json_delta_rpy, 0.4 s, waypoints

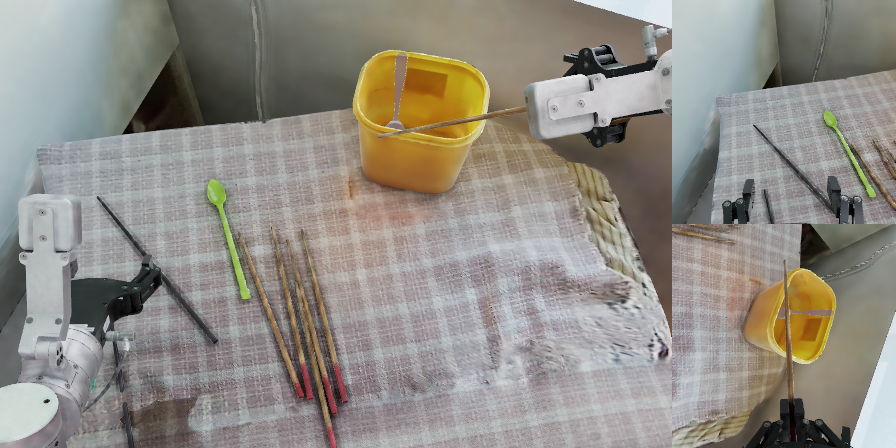R 532 -222 255, 48 37 -80, 84 7 54, 5. L 468 241 146, 81 -9 -58, -13 -99 -3, 70. Camera 140 52 853, 44 -6 -90, -14 -99 0

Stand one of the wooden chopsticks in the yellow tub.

{"right": {"position": {"x": 49.9, "y": -32.5, "z": 37.1}, "rotation": {"roll": -15.5, "pitch": -4.5, "yaw": 8.5}, "grip": 0.00}}
